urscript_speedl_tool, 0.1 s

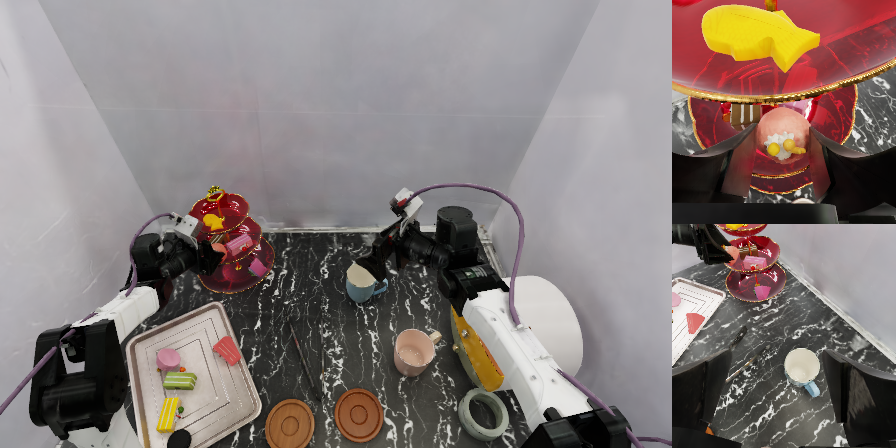R 80 546 475, -77 22 60, 61 1 79, 94. L -333 701 588, 47 26 84, 88 -2 -48, 46. Camera 857, 0 71 70, 100 0 0

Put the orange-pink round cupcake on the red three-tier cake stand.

speedl(in_tool([0.000, 0.000, 0.000, 0.00, 0.00, 0.00]), a=5) # right
rq_move(1) # right
speedl(in_tool([0.055, -0.017, -0.025, 0.04, -0.03, -0.05]), a=5) # left
rq_move(237) # left
